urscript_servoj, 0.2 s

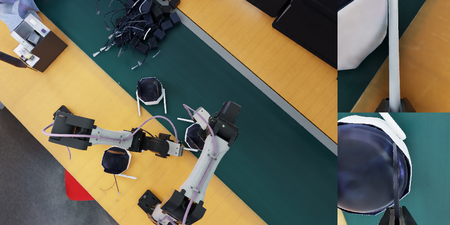R joints 12 120 106 -76 -1 -72, 398 -194 138, 2 3 -100, 99 -11 2, 3. L joints -60 119 60 12 -2 -1, 253 -143 23, 38 -58 -72, -84 -54 -1, 7. Camera 277 -105 983, 7 10 -99, 68 -73 -2
servoj([0.2035, 2.0867, 1.8585, -1.3219, -0.0197, -1.2539]) # right
rq_move(247) # right
servoj([-1.0458, 2.0739, 1.0530, 0.2118, -0.0390, -0.0250]) # left
rq_move(235) # left

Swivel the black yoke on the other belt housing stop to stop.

servoj([0.2648, 2.1167, 1.8741, -1.3290, -0.0086, -1.8957]) # right
rq_move(255) # right
servoj([-1.0396, 2.0739, 1.0486, 0.2206, -0.0396, -0.0287]) # left
rq_move(243) # left
